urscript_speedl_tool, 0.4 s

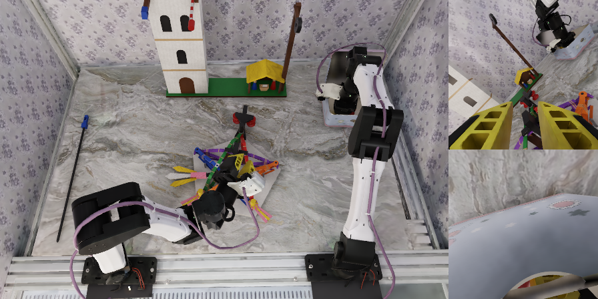R 383 932 674, 2 99 11, 29 -11 95, 11. L 38 778 398, 46 -2 89, 68 65 -34, 26. Camera 953, -2 87 49, 100 2 0

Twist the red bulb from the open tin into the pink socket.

speedl(in_tool([0.000, 0.003, -0.052, -0.04, 0.01, 0.00]), a=5) # right
rq_move(255) # right
speedl(in_tool([0.001, -0.002, 0.000, 0.01, 0.00, -0.01]), a=5) # left
rq_move(124) # left
